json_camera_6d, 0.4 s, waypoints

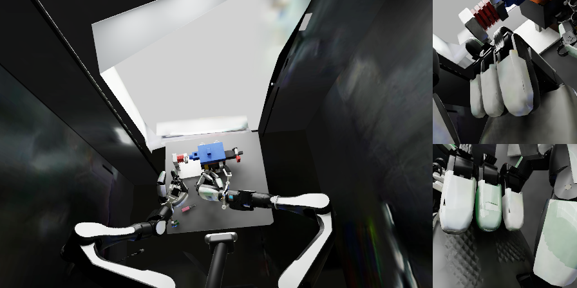R -40 146 1170, -9 -10 99, 98 -17 7, 16, tips 47 89 68, 52 50 74, 23 78 2, 36 76 -13, 48 75 -28. L -207 127 1090, -49 -79 36, 65 -5 76, 32, tips 30 -105 65, 35 -51 71, 9 -85 -1, 27 -83 -16, 40 -82 -29. Camera 1189, -2 -43 -90
{"right": {"position": [-0.040, 0.146, 1.170], "rotation": [-0.162, -0.981, -0.109, 0.983, -0.171, 0.070], "gripper": 0.016, "thumb": [0.047, 0.089, 0.068], "index": [0.052, 0.050, 0.074], "middle": [0.023, 0.078, 0.002], "ring": [0.036, 0.076, -0.013], "little": [0.048, 0.075, -0.028]}, "left": {"position": [-0.207, 0.127, 1.090], "rotation": [0.582, -0.607, -0.542, 0.650, -0.054, 0.758], "gripper": 0.032, "thumb": [0.030, -0.105, 0.065], "index": [0.035, -0.051, 0.071], "middle": [0.009, -0.085, -0.001], "ring": [0.027, -0.083, -0.016], "little": [0.040, -0.082, -0.029]}}

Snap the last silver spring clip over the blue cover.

{"right": {"position": [-0.040, 0.148, 1.162], "rotation": [-0.169, -0.980, -0.108, 0.981, -0.178, 0.074], "gripper": 0.000, "thumb": [0.047, 0.089, 0.068], "index": [0.052, 0.050, 0.074], "middle": [0.023, 0.078, 0.002], "ring": [0.036, 0.076, -0.013], "little": [0.048, 0.075, -0.028]}, "left": {"position": [-0.207, 0.127, 1.090], "rotation": [0.581, -0.608, -0.541, 0.650, -0.054, 0.758], "gripper": 0.038, "thumb": [0.030, -0.105, 0.065], "index": [0.035, -0.052, 0.071], "middle": [0.009, -0.085, -0.001], "ring": [0.027, -0.083, -0.016], "little": [0.040, -0.082, -0.029]}}
